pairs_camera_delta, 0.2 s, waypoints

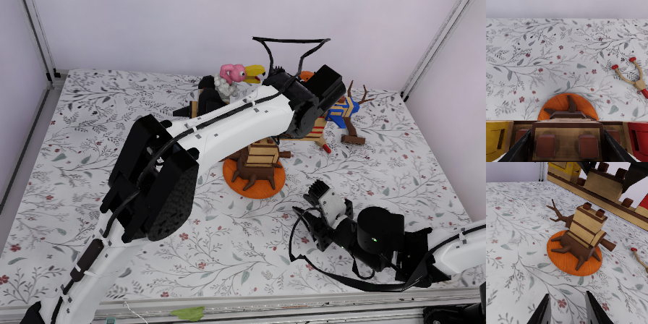R 129 92 724, -64 -41 65, 72 -62 32, 35. L 58 -88 752, -18 -10 98, 98 2 18, 63. Camera 699, 15 -62 -77

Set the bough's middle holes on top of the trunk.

R: position x=+0 y=+0 z=+0 rotation rx=+0.0 ry=+0.1 rz=+0.1 grip=+1 | L: position x=+0 y=+0 z=-1 rotation rx=+0.1 ry=+0.0 rz=-0.2 grip=-13
